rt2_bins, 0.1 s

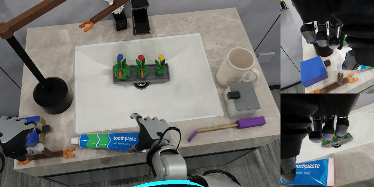R 256 31 60, 11 46 -88, -99 10 -7, 70, tips -19 -51 149, -17 -143 144, 6 -80 107, 19 -83 99, 33 -86 91. L 236 260 131, -2 -8 -100, 97 -22 0, 38, tips -7 68 148, -10 121 145, 7 78 106, 19 80 98, 33 85 91. Camera 76 30 669, 44 -4 -90, -8 -100 0

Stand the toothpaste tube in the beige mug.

0 129 129 128 126 128 129 42 128 128 128 128 128 128 128 128 128 128 128 128 128 128 128 128 127 128 127 128 126 144 128 128 128 128 128 128 128 128 128 128 128 128 128 128 128
